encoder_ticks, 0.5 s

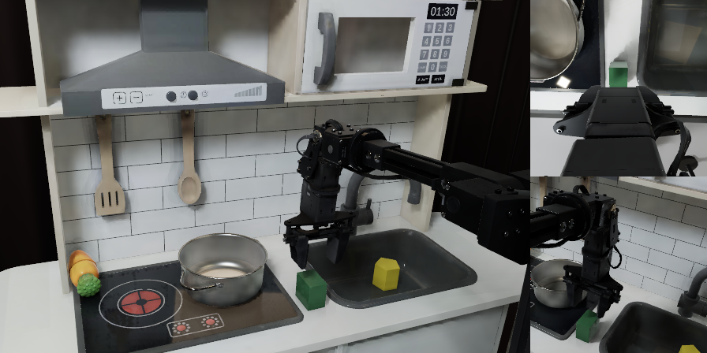R joints 1 2 4 1 83 3, 307 7 76, 1 2 -100, -3 -100 -2, 40. Camera -199 326 419, 84 -40 -37, -41 -91 4
2062,2073,2088,2060,2997,2077,40

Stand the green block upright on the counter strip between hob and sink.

2063,1975,2143,2051,3039,2085,41
